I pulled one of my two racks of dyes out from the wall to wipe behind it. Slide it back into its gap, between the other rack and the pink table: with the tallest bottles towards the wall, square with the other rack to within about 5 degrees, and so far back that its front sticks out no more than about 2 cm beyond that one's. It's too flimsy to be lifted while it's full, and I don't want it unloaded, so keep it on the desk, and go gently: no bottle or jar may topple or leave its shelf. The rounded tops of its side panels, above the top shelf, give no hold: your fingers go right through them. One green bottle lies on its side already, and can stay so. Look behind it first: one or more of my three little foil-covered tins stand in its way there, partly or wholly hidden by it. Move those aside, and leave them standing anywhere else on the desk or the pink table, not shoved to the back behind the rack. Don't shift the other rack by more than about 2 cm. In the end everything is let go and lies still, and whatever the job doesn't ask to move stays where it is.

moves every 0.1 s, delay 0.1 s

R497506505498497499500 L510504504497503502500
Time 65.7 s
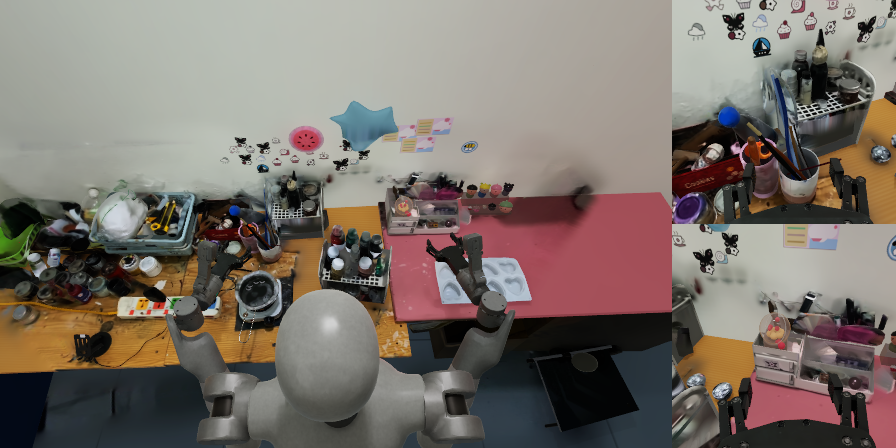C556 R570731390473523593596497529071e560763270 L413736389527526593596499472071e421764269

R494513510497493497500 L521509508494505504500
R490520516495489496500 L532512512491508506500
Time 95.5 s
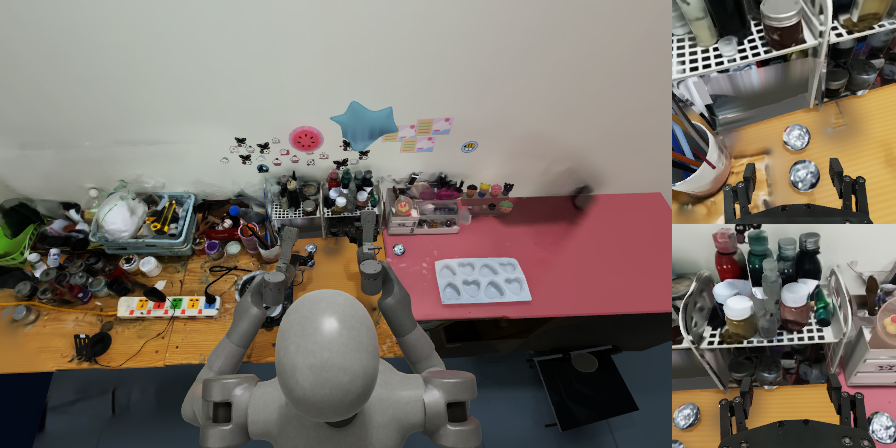C556 R511747412496542591600500505069e556759297 L458767400516559579598500480070e403755288

hold
hold
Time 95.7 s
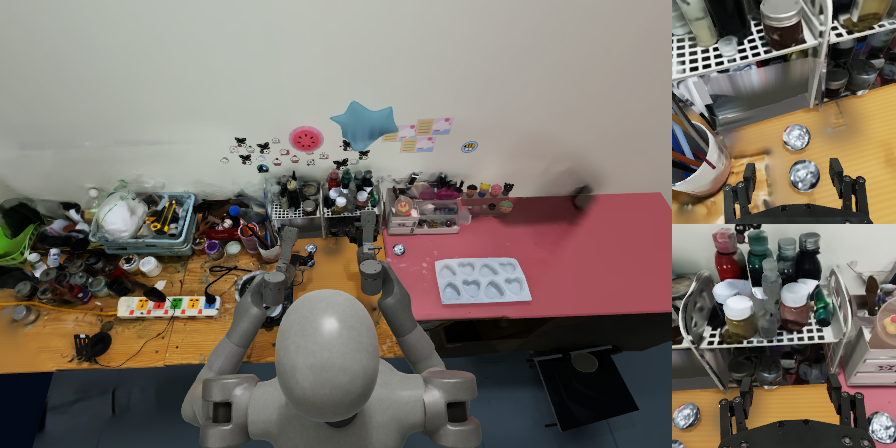C556 R511747412496542591600500505069e556759297 L458767400516559579598500480070e403755288

hold
hold
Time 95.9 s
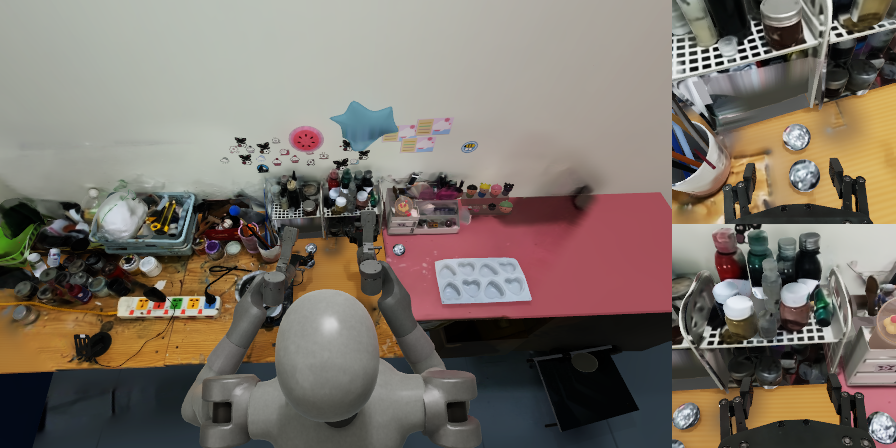C556 R511747412496542591600500505069e556759297 L458767400516559579598500480070e403755288

done
